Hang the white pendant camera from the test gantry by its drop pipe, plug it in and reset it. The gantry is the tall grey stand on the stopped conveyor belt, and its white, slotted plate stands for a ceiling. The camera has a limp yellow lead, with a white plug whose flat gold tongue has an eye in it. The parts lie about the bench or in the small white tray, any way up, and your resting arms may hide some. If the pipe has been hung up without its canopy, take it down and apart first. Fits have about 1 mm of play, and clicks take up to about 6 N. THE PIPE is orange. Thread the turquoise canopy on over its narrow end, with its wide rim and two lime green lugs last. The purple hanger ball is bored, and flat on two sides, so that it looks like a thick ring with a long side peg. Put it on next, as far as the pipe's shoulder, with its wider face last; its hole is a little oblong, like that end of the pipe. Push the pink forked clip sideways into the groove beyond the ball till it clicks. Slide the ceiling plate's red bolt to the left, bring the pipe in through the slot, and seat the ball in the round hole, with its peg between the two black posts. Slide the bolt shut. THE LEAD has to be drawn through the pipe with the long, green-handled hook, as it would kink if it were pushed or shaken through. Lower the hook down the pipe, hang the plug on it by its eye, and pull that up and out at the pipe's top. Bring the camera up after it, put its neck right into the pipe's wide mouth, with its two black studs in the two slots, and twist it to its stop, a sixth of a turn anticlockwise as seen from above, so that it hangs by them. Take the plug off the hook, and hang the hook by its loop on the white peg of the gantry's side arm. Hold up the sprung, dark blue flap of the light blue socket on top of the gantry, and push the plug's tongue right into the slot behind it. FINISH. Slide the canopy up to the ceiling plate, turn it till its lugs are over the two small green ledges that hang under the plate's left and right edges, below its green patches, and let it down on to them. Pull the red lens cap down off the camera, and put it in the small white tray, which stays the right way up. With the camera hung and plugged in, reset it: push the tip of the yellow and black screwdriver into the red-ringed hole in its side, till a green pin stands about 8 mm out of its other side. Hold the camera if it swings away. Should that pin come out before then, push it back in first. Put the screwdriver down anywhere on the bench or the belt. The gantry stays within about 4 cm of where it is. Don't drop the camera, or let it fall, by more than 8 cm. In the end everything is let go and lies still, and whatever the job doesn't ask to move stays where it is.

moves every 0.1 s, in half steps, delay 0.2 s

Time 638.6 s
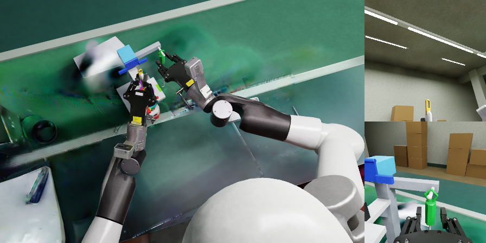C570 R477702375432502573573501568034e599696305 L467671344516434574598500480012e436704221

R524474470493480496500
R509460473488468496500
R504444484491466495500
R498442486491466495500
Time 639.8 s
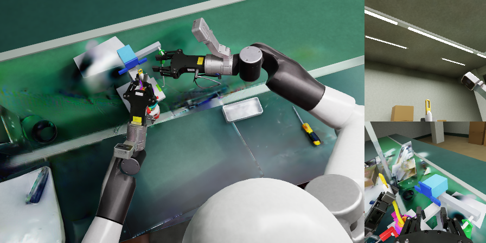C570 R473682360403520512516518597034e606679312 L467671344516434574598500480012e436704221

R488504510492480498500
R487504512492480498500
R490502511495486497500
R492498507498494499500
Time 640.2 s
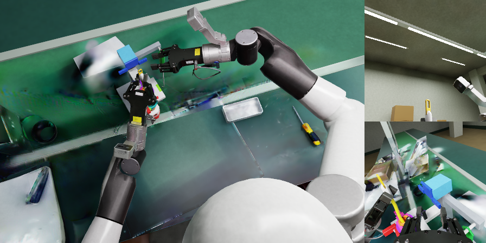C570 R472683362402522496501524597034e600678316 L467671344516434574598500480012e436704221

R496498503
hold
hold
hold
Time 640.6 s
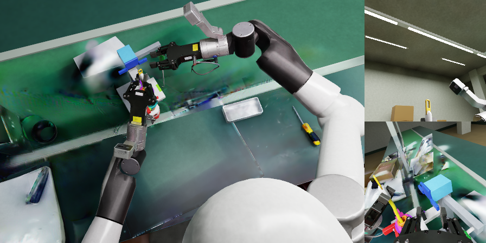C570 R471683363403522491497525597034e595678318 L467671344516434574598500480012e436704221

R479504501 L498502499493500496490
R460508500 L499504497488500492490
R459506493494500504500 L497504496487500491490
R471504487488502505500 L497506496487500491490
R492504480477504511500 L496506496487500491490
R508500471468506515500 L497504496487500491490
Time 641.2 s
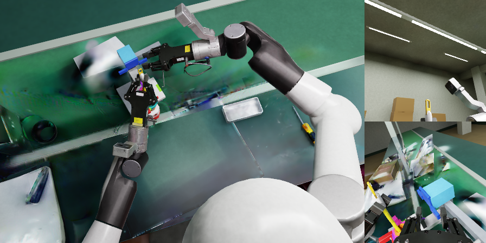C570 R465684362403521491497528596034e592680319 L468672344513440579598494480012e435705219

R516498472465504516500 L497504496487500491490
R517496475465502516500 L497504496487500491490
R514488480465502516500 L497504496487500491490
R513484482465502516500 L497504496487500491490
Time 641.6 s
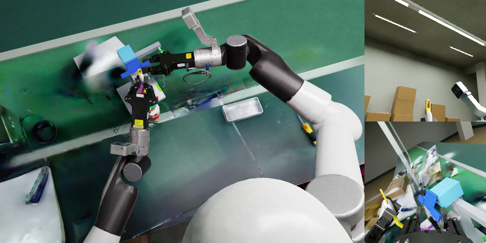C570 R466683358401508491496548588034e594685315 L468673344509447584597486480012e433705215

R513478488465502516500 L497502496487500491490
R513476491465500516500 L495502497487500491490
R508470497467498517500e494530481 L496502496488500492490e501506485
R504470502466498519500e486530484 L497504496488500492490e503506486
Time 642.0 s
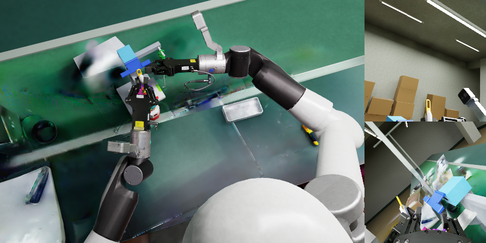C570 R468679355401494492490568573034e597689312 L467674344506456589596478482012e432705213

R503468508465498520500 L497504496487500491490
R501472512467496517500 L497504496487500491490
R499482511481498511500 L495506502480500486490
R499492506494500504500 L495508506471500481490
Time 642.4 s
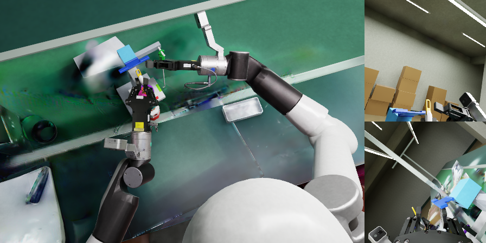C570 R469673355402480493479582554034e595693309 L467675343504464593594470484012e432705211

R501496503 L496506507470500480490
R503496504 L496500507471500481490
R503496504 L496502507471500481490
R501496503 L496500507471500481490e511504519
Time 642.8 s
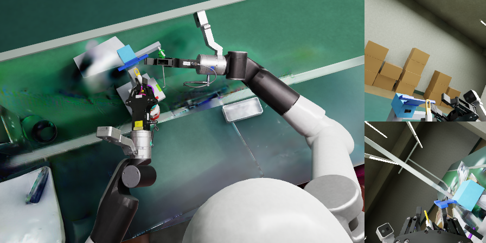C570 R469672356403477493476584549034e593694309 L466678345501484599589455492011e431704211

L498500508471500481490e515504523
L498500508472500479490
L498500508472502479490
L498500508471500481490
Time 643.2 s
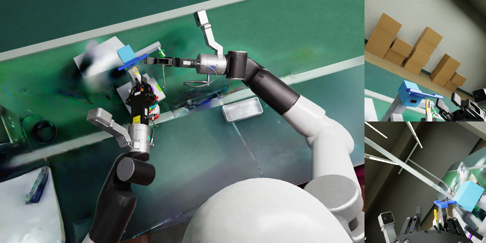C570 R469672356403476494476584549034e593694309 L466681346500507600582442504011e433704215

L495500509471500481490
L497500510471500481490
L493502510471500481490
L496502512471500481490
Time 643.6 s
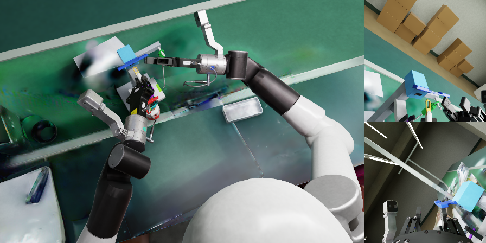C570 R469672356403476494476584549034e593694309 L466683348504529596573433518011e434702223

L494502512470500480490e517480551
L496502512470500480490e511472550
L496498507484500487490
L496494504
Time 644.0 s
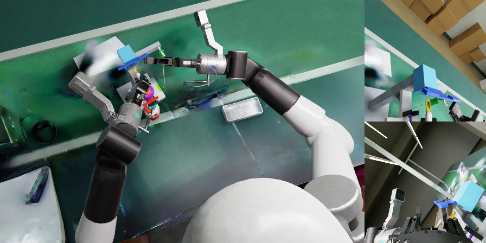C570 R469672356403476494476584549034e593695309 L465685349510550586563430533011e437699232

hold
hold
hold
hold
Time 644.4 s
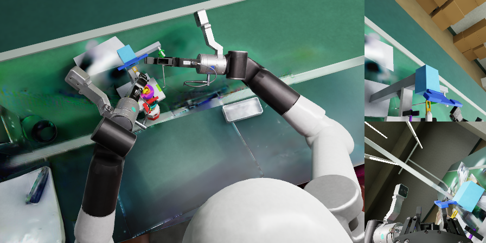C570 R469672356403476494476584549034e593695309 L465685350512553584560429536011e437697235

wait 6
L499500502
L498502504
L499502506
L499502506e479484498
L499502506e475482496
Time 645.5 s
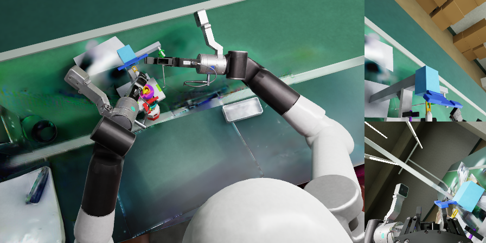C570 R469672356403476494476584549034e593695309 L464685350512553584560429536012e437696235

L496504504
L499504502
hold
hold
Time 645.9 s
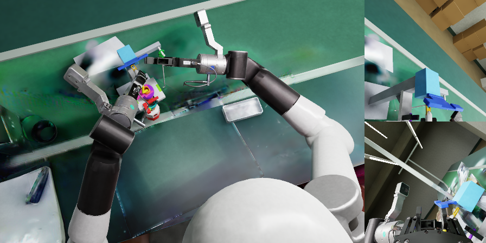C570 R469672356403476494476584549034e593695309 L464685351512553584560429536012e434694235

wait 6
L498500504
L499500506502500501490
L498500508
L495500509
L493498510e486484502
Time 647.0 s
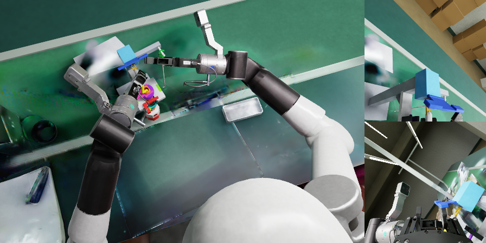C570 R469672356403476494476584549034e593695309 L464685352512552584560429536012e434694235

L493498510e483482503
L488500510
L492500512
L493500510
